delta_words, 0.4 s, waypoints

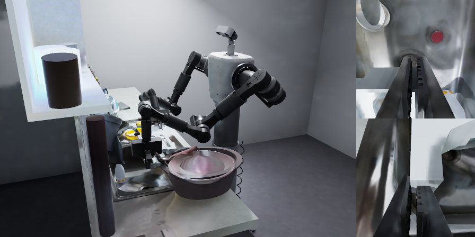R -102 722 1741, 23 67 -71, -95 0 -31, 4. L -152 754 1380, -1 100 0, -96 -1 -29, 4. Camera 948, 0 34 94, 100 0 0

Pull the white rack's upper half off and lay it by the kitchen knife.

R left 41 up 16 away 132 tipnear 1 ccw 2 tipright 3 close 4 L right 0 close 4
